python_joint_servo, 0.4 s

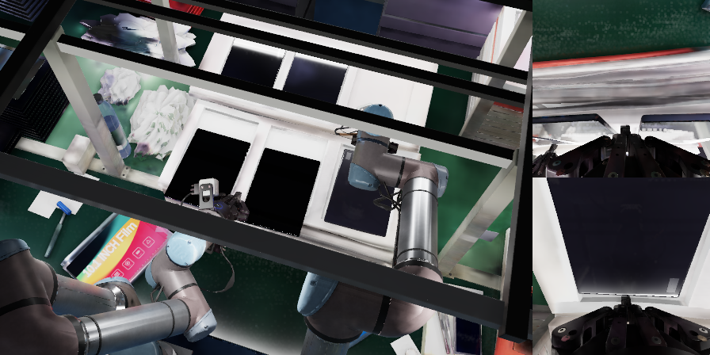R joints 92 -62 85 -132 -95 1, 736 -135 174, 33 -8 -94, -1 100 -8, 1. L joints 48 -104 152 -183 -63 -23, 466 187 201, 77 -10 -63, 13 99 0, 1. Camera -91 -73 1493, 44 14 -89, 30 -95 0
right.servo_j([1.605, -1.076, 1.487, -2.301, -1.657, 0.010])
right.gripper.move(0.001)
left.servo_j([0.832, -1.815, 2.648, -3.193, -1.108, -0.405])
left.gripper.move(0.001)

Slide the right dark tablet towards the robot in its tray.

right.servo_j([1.607, -1.083, 1.491, -2.279, -1.658, 0.014])
right.gripper.move(0.000)
left.servo_j([0.830, -1.813, 2.650, -3.185, -1.106, -0.407])
left.gripper.move(0.000)
